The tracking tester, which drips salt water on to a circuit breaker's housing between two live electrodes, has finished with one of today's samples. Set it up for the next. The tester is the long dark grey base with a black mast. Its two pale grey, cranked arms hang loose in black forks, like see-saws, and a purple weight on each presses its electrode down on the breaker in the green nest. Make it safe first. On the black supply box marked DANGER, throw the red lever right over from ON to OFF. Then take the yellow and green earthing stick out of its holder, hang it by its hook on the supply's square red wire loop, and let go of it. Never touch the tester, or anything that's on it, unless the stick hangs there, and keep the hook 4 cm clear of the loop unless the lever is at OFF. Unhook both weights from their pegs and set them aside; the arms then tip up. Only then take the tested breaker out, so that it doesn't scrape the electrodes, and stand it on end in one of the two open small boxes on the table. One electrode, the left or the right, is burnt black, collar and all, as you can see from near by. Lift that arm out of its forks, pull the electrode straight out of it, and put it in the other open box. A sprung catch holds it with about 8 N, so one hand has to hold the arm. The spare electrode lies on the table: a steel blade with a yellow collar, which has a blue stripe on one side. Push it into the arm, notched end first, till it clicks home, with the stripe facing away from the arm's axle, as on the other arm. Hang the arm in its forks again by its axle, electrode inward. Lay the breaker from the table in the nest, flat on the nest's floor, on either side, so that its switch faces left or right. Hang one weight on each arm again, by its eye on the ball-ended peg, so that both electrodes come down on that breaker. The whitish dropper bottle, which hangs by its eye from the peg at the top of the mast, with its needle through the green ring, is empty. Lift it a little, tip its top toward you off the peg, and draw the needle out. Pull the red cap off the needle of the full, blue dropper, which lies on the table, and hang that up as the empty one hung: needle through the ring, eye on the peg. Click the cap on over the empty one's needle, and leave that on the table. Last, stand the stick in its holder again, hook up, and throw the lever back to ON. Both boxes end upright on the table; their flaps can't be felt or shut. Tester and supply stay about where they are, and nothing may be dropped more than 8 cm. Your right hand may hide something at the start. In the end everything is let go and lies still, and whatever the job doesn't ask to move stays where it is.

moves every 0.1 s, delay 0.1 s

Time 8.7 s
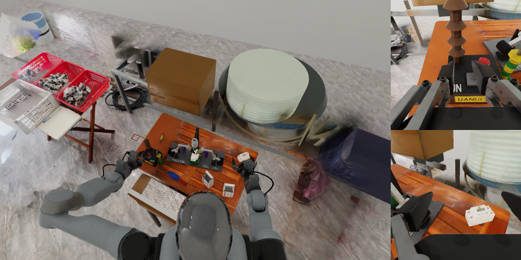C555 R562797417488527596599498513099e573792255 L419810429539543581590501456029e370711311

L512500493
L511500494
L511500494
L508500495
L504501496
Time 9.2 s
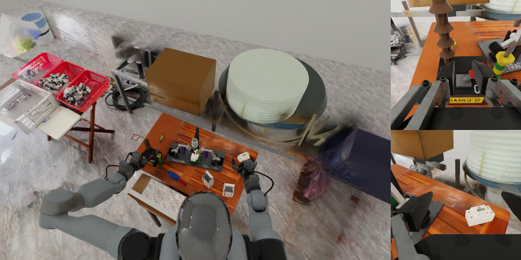C555 R562797417488527596599498513099e573792255 L423809427539543581590501456029e370711311

L498500496
L493499495
L495500490500500499500
L500501487
L505502484501500499500
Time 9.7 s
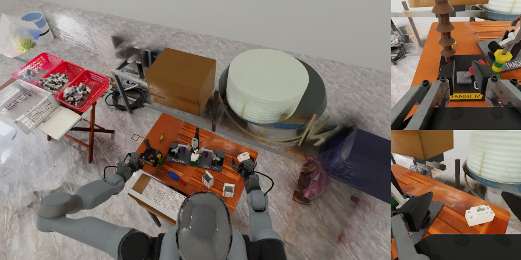C555 R562797417488527596599498513099e573792255 L422808425540542581590500455029e369711308

L506502484
L505503484501500499500
L505502486
L503503490
L505502493501500500500
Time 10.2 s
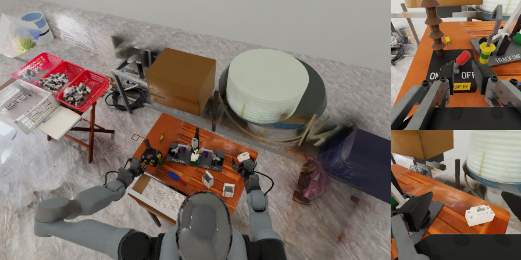C555 R562797417488527596599498513099e573792255 L425809418541540582589500455029e368712304

L507501495e499505497
L509503494501500499500e500505498
L508501496
L508502495
L509501496
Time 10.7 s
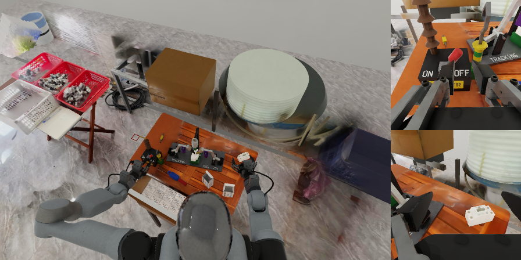C555 R562797417488527596599498513099e573792255 L428810416541538583589500455029e368713304

L508501497501500499500
L506501497
L505502496
L505502497
L506502497501500499500
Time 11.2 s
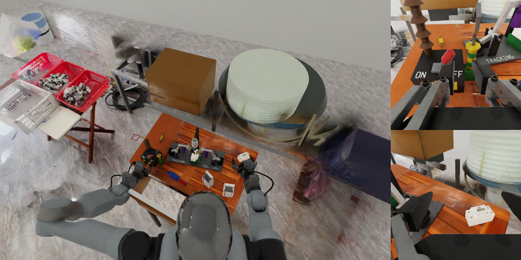C555 R562797417488527596599498513099e573792255 L430810415541537583590500455029e368714305

L506501497
L505502496
L506501497
L506502496
L506502496501500500500
